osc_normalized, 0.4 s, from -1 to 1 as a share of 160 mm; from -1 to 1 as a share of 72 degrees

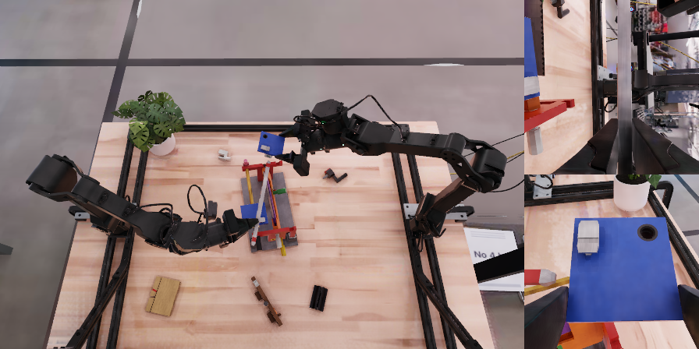R 177 -32 211, 14 85 -50, 99 -17 0, 64. L -43 41 203, 35 -91 -23, -3 -26 97, 8. Camera -303 8 1029, 43 1 -90, 1 -100 -1

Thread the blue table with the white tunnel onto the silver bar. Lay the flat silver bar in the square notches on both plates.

[-0.026, -0.013, -0.018, -0.004, 0.017, 0.003, 0.43, 0.000, 0.000, 0.000, 0.001, -0.002, 0.000, 1.00]
